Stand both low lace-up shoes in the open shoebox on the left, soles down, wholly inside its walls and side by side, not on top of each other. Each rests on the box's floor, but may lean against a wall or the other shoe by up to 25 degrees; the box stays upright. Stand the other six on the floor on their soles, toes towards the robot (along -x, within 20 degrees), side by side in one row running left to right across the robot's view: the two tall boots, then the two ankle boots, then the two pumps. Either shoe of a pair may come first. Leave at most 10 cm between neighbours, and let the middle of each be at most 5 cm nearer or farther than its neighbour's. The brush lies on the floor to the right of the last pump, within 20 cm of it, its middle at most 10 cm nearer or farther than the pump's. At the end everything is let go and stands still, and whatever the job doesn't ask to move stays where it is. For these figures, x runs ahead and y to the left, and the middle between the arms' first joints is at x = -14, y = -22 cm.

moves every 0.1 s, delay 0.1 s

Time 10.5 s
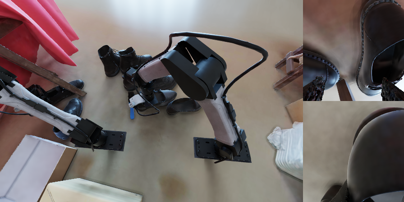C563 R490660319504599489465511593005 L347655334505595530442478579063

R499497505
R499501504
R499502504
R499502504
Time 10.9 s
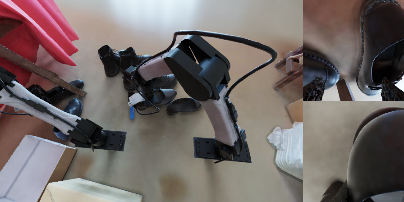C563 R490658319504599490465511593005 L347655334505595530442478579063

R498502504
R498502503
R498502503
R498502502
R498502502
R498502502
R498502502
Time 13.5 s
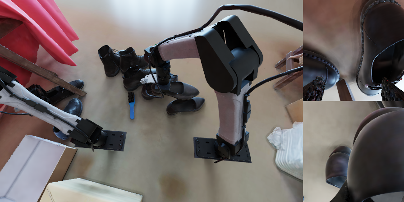C563 R510645331507599489522509597005 L347655334505595530442478579063

R540498502503530500495
R540501503503529500495
R541502503503529501495
R542504504503529501495
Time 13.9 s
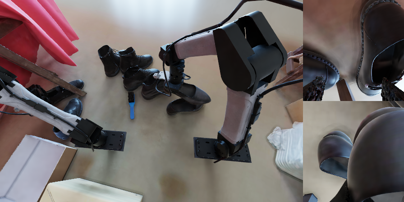C563 R523645333505599489548507588005 L347655334505595530442478579063

R543505504503529501495
R529503502502521501495
R529504502502520501495
R531505502502520501495
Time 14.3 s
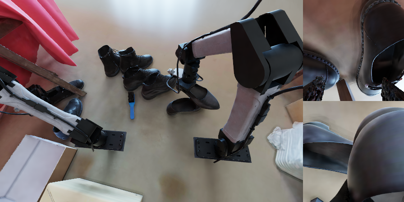C563 R536647335502600490569505573005 L347655334505595530442478579063

R527504500502518501495
R533504501502520502495
R534505502502520502495
R531505501502518502495
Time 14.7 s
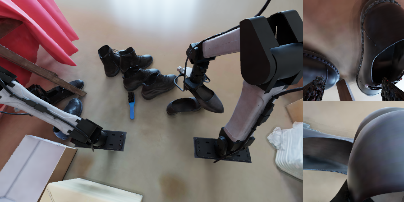C563 R546649337501600492580504560005 L347655334505595530442478579063

R534506501501519503495
R534508501501519503495
R532509500501518504495
R534512499500518504495
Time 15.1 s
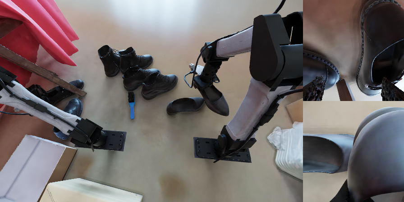C563 R559651340499600495590503544005 L347655334505595530442478579063

R534516498499518505495
R533518498498518505495
R534523499498518505495
R533524501498518506495
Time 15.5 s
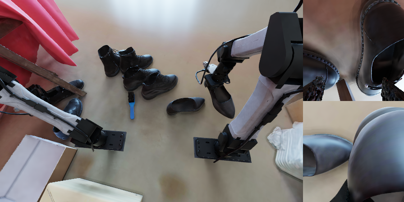C563 R572653342497600498596503527005 L347655334505595530442478579063

R534522506500518506495
R534523510501517505495
R531524509502516505495
R521522506501512505495
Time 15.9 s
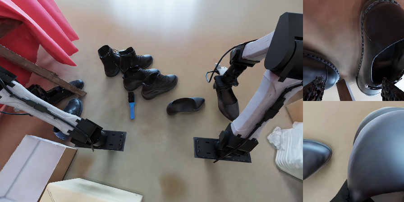C563 R585658343495600498599506510005 L347655334505595530442478579063

R512524503500509505495
R506524503500507505495
R502522503500506505495
R499521501500505504495
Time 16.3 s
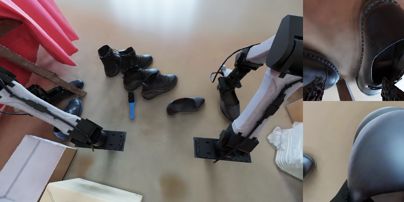C563 R591664344493600499600507503005 L347655334505595530442478579063

R498519501500504504495
R497519501500503504495
R496519499500503504495
R496516499500503504495
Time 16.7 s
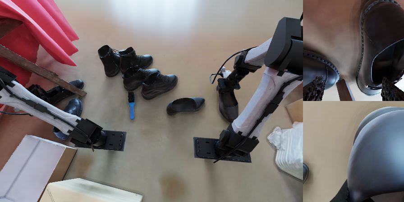C563 R592668345493600500600507502005 L347655334505595530442478579063

R496515499500503504495
R496516497499503504495
R495518496498503504495
R495516495498503504495
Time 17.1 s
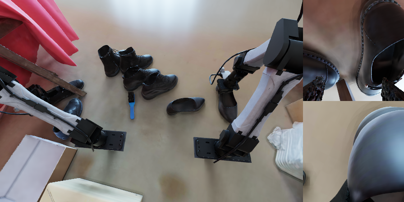C563 R592670346493600501600507502005 L347655334505595530442478579063

R495512496499503504495
R495511496499503504495
R496511496499503504495
R495511496499503504495
R495511496499503504495
R495510496499503503495
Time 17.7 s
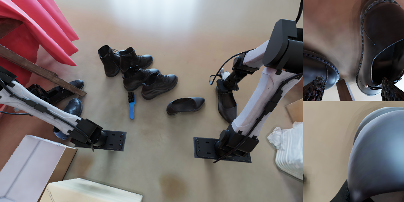C563 R592671346493600501600507502005 L347655334505595530442478579063

R495510495499503503495
R494509495498502504495
R494509494498502504495
R494508494498502504495
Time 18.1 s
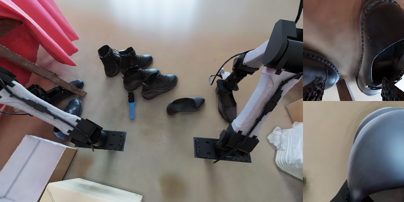C563 R592671346493600501600507501005 L347655334505595530442478579063

R494507494498501503495
R494507494498501503495
R494507494498501503495
R497502497499500501529 L498501503500499503490
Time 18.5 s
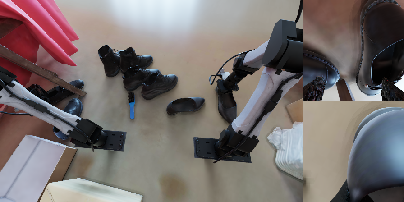C563 R592671346492600501600508500005 L347655334505595530442478579063

R499498501500499499529 L496503506499499507490
R499498501500498499520 L495506511499498513494
R504498499500498496500 L494509513498497517500
R506486499499498496500 L491512513499496517500
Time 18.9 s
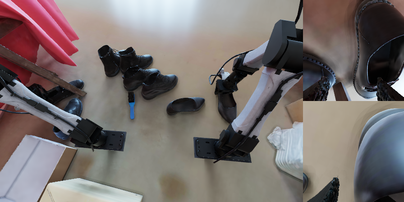C563 R591672346489599502599511500033 L347655336499595530443475578053

R507474499499498496500 L486513513499496517500
R508459499500498496500 L483516509500496513500
R509445499500498495500 L484519507500497509500
R510438500501498495500 L488523504500498505500
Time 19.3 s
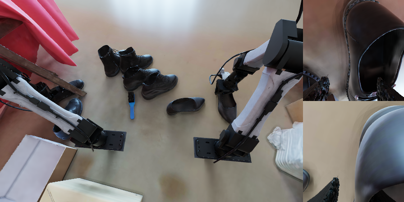C563 R591669345489599501599511499033 L345658340485594529446467577053

R509436501501498495500 L493533503
R507440496499498496500 L496542502
R505454492497498497500 L499540501497499498500
R504467491497497497500 L497533503
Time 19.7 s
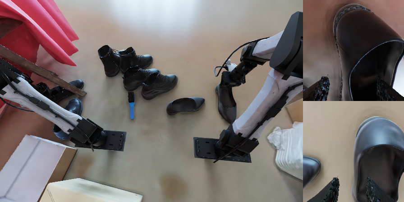C563 R593655348490599504600510499033 L343662341482594530446465577053

R504477491497497497500 L493525505
R503481492498497496500 L492523506
R504481494499497496500 L494526504
R505481496499497496500 L497524501
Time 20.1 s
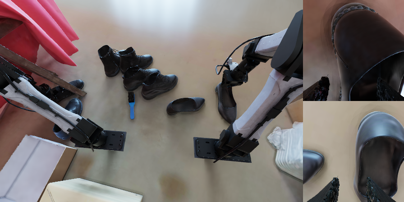C563 R592653347489599502599511499033 L342666343481594530446465576053

R504482497500498496500 L499522500
R504487499500498497500 L499519499
R502494500 L499518499
L499518499498500499460
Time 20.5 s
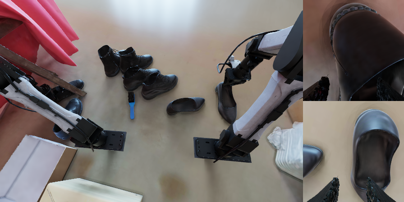C563 R594648346493600501600507501033 L342667343481594530446465576053

L499518499498500499460
L500516498498500499466
R499502501 L501512500499500500484
R499502501 L498511502501501501491
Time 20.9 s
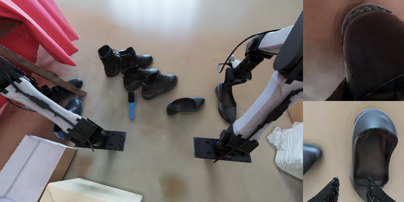C563 R594648346493600501600507501033 L342669342483595527444468577007

L497508504
L497507504
L497507504
L496500504
L495495503
L495493503
L493489502
L492487501
L491485501
L490482501
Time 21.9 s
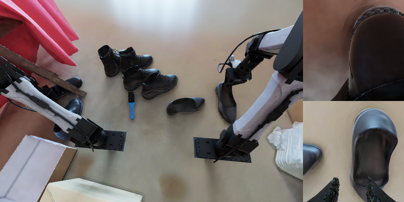C563 R594648346493600501600507501033 L342669342482595526444469577003

L490480501
L491479499
L493481498
L495483497
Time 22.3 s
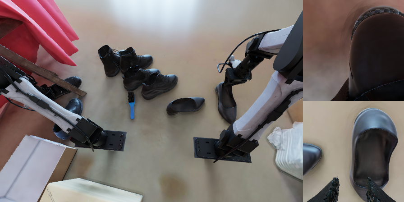C563 R594648346493600501600507501033 L340668343481595527445467577003

L495483497
L495483498
L494483498
L494483498
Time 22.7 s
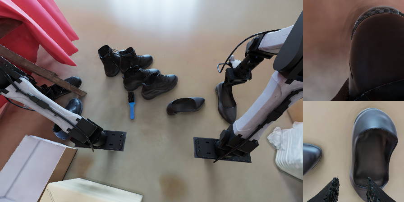C563 R594648346493600501600507501033 L340668342482595526445468578003

L494484499
L496485501
L498485504503501501497
L498486507503501501497
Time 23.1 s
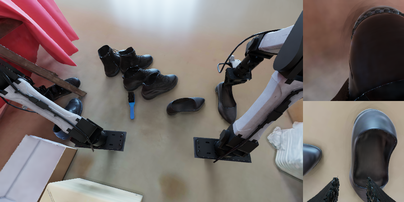C563 R594648346493600501600507501033 L340668340483595525445470578003

L497487507503501502497
L498491505
L499496503
hold
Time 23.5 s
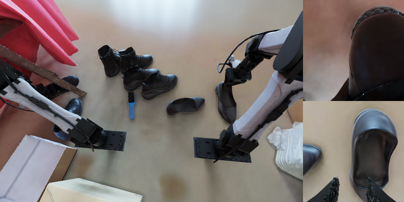C563 R594648346493600501600507501033 L339664341482594528446467577003

L501502501
L501502501
L501502500
L500502500
L500502500
L500502500
L500502500
L500502499
L500502499
L500502500
L500502500
L500502500
R487500498501500500539 L494496494499496502498
R475499497503500500539 L488489489498493504497
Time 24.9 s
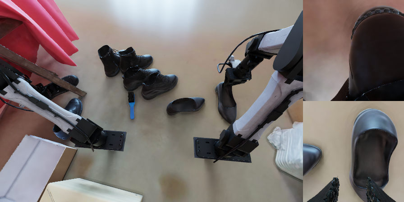C563 R594648346493600501600507501042 L339664342482594528446467577003

R462499494504500500520 L483484478497489506498
R453493493505500499500 L478479468496486508498
R455485499508500498500 L475475461495483509498
R457482501510502497500 L477475455495483509497
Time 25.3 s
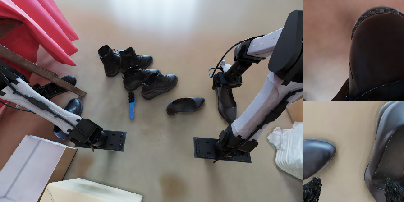C563 R582651342492600499600508503071 L336661338477594525443466575003

R458484499509503498500 L483476453494484508497
R457487496508504498500 L489477451494485507498
R471488498507504498500 L492483463495489505498
R472489499507504498500 L495482464496490504498
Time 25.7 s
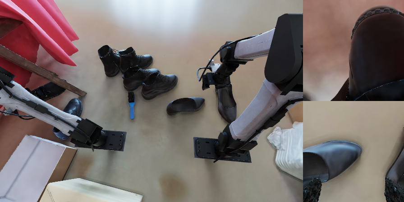C563 R568649341494600504600506505071 L332654325469593519436465569003

R470491499507504497500 L499481462496491503497
R461492497507503497500 L504478455496492502498
R471491498507502496500 L502482462496493502498
R474492501508504496500 L505483461496495501498
